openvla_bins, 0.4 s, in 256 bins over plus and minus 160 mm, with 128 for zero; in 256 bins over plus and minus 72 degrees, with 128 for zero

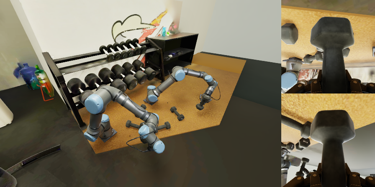R 731 112 1365, -58 79 -21, 79 47 -39, 40. L 35 349 1034, -28 3 96, -93 23 -28, 40. Camera 1029, 0 -83 -55

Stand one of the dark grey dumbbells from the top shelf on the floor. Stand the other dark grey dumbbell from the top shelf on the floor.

153 209 110 116 131 120 0 158 204 121 133 150 147 1
